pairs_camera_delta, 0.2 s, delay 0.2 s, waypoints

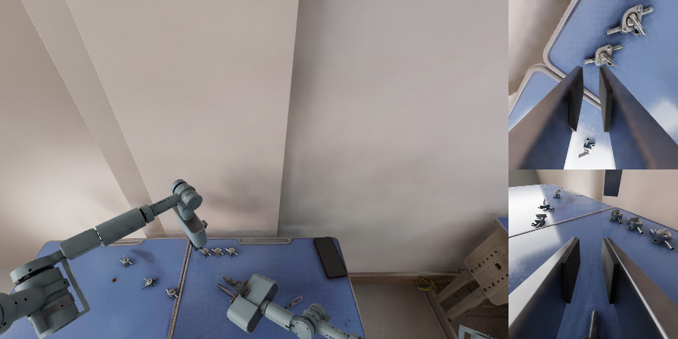R -101 391 825, -75 -7 66, 58 -54 61, 23. L -218 284 911, 1 75 66, 64 50 -58, 16. Base. Camera 872, -1 -75 -66

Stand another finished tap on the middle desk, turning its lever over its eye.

R: position x=+0 y=+0 z=+0 rotation rx=-0.3 ry=+0.5 rz=+0.5 grip=-1 | L: position x=-118 y=+4 z=+0 rotation rx=+0.2 ry=+31.8 rz=+27.6 grip=-1 | base forward=+0 left=+0 turn_left=+0.0
